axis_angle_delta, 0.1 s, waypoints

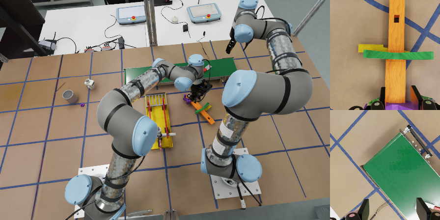R 689 -485 240, 12 -10 -99, -76 63 -15, 66. L 446 -251 78, -22 -14 -97, -55 83 1, 37. Camera -36 -11 1019, 42 -3 -91, -11 -99 -2

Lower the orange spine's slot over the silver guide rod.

right position: 0.0 -0.1 0.0; rotation: -0.06 -0.03 1.00 0.2; gripper: 6.6
left position: 0.3 0.1 -1.0; rotation: -0.12 -0.12 -0.98 4.7; gripper: 3.8
